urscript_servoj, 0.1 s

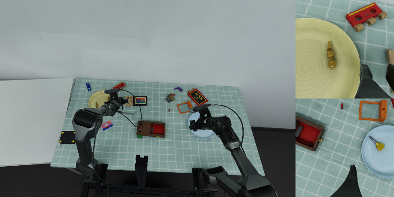R joints 15 60 -48 1 56 -11, 238 -228 209, 42 12 -90, 37 -93 4, 58. L joints -15 109 -51 -66 -15 42, 439 235 53, 69 7 -72, 16 -98 6, 30. Camera -141 30 1025, 53 1 -85, 6 -100 3
servoj([0.2674, 1.0524, -0.8408, 0.0151, 0.9693, -0.1887]) # right
rq_move(106) # right
servoj([-0.2581, 1.8957, -0.8849, -1.1551, -0.2585, 0.7335]) # left
rq_move(180) # left

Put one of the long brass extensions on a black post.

rq_move(104) # right
servoj([-0.2362, 1.8869, -0.8533, -1.2020, -0.3381, 0.7401]) # left
rq_move(181) # left
